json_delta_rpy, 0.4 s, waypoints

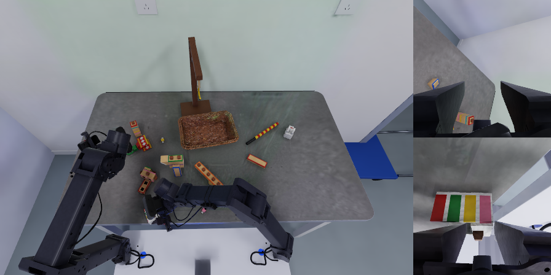R 128 202 33, -27 66 -70, -93 -38 1, 37. L 275 371 323, 48 71 -52, 51 26 82, 46. Camera -92 -8 955, 56 -2 -83, -3 -100 1

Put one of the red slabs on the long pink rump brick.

{"right": {"position": {"x": 84.0, "y": -120.4, "z": 68.2}, "rotation": {"roll": 5.9, "pitch": 11.7, "yaw": -2.9}, "grip": 0.56}, "left": {"position": {"x": 0.0, "y": 0.0, "z": -0.1}, "grip": 0.53}}
